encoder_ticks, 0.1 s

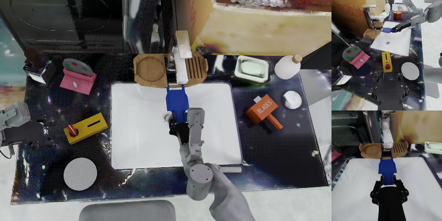R joints -10 36 -28 -123 46 27 -44, 436 -178 181, 87 3 -50, 3 -100 0, 38. L joints -100 82 123 -108 -59 6 -41, 382 199 261, 27 -74 -62, -94 -34 -1, 31. Camera 161 -5 1012, 34 -14 -93, -7 -99 13
1936,2457,1727,646,2577,2357,1550,38,905,2976,3445,825,1380,2117,1583,31

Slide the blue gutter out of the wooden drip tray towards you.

1857,2472,1746,598,2547,2339,1549,0,905,2976,3445,825,1380,2117,1583,32
